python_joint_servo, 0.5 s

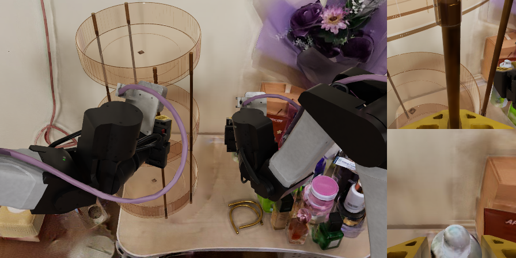R joints 36 117 42 56 34 10, 427 -114 202, 96 1 -27, 1 -100 1, 36. L joints -56 73 33 22 -34 -10, 286 60 331, 91 -32 -25, -34 -94 -1, 5. Camera -225 -15 806, 72 2 -69, 3 -100 0
right.servo_j([0.629, 2.033, 0.733, 0.976, 0.597, 0.174])
right.gripper.move(0.036)
left.servo_j([-0.969, 1.267, 0.578, 0.375, -0.600, -0.174])
left.gripper.move(0.005)

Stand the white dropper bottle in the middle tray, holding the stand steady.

right.servo_j([0.481, 1.826, 0.671, 0.990, 0.055, -0.005])
right.gripper.move(0.029)
left.servo_j([-0.963, 1.287, 0.567, 0.391, -0.591, -0.181])
left.gripper.move(0.000)
